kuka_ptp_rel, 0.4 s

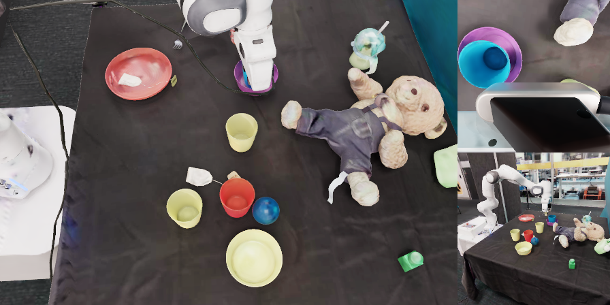R joints -2 15 12 -105 -12 122 51, 623 86 142, 2 -13 -99, 17 -98 13, 31. Camera 542 -483 851, 3 45 -89, 100 -6 0

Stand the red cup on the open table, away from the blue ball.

PTP_REL {A1 -4.03, A2 -3.80, A3 -1.39, A4 -5.56, A5 1.81, A6 3.07, A7 -10.64}
GRIP(31.7)
